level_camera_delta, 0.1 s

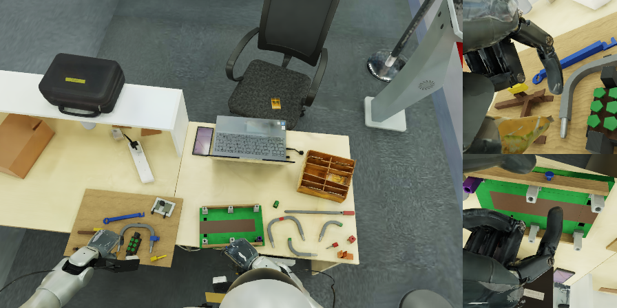R -4 1169 171, -41 91 4, -59 -30 75, 35, tips 26 107 127, 18 148 136, 2 107 74, -19 110 78, -39 109 74. L -411 1221 219, -3 100 -9, -11 -9 -99, 25, tips 55 -113 114, 58 -145 129, 28 -105 68, 7 -114 72, -12 -119 68. Camera 1320, 1 89 46, 100 -1 0

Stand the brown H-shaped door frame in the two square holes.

R500500500500500500505t500500500i500499500r500500500 L472509502505499515498i500500500r500500500
